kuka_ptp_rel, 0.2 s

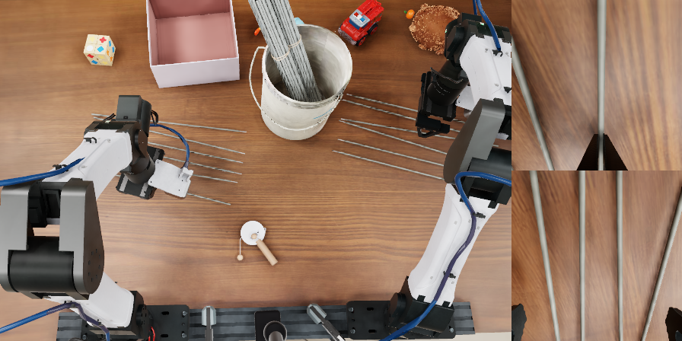R joints -14 137 112 -72 -1 93, 418 -354 32, -12 3 -99, -95 28 12, 91. L joints -2 103 54 -42 -2 103, 284 243 13, -1 2 -100, -96 27 1, 3. Camera 24 30 894, 31 -1 -95, -2 -100 1

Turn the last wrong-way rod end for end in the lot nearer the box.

R: PTP_REL {A1 0.01, A2 -0.56, A3 -0.47, A4 0.30, A5 0.04, A6 0.03}
R: GRIP(92.4)
L: PTP_REL {A1 0.07, A2 -4.24, A3 -0.11, A4 0.04, A5 -0.09, A6 0.12}
L: GRIP(0.0)
